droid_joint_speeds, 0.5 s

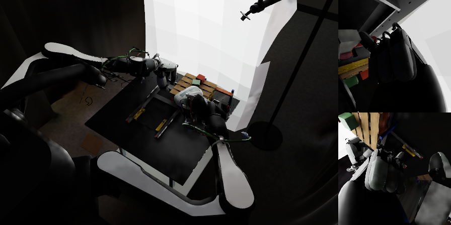R joints -9 -38 48 46 -24 -129, 386 -170 133, -25 23 -94, -68 -74 0, 52, tips 35 109 72, 37 33 78, 23 74 6, 39 72 -7, 54 70 -19. L joints 19 -89 92 74 26 -34, 575 29 44, -6 -72 -69, 100 -2 -6, 27, tips 35 -100 74, 36 -47 76, 19 -74 13, 34 -73 -1, 49 -73 -14. Camera -164 -429 899, 55 34 -77, 53 -85 0

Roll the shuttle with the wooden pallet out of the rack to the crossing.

[0.00, 0.00, 0.00, 0.00, 0.00, 0.00, 0.41, 0.000, 0.000, 0.000, 0.000, 0.000, 0.000, 0.000, 0.000, 0.000, 0.000, 0.000, 0.000, 0.000, 0.000, 0.000, 0.01, 0.06, -0.02, 0.00, -0.05, 0.00, 1.00, 0.000, 0.000, 0.000, 0.000, 0.000, 0.000, 0.000, 0.000, 0.000, 0.000, 0.000, 0.000, 0.000, 0.000, 0.000]
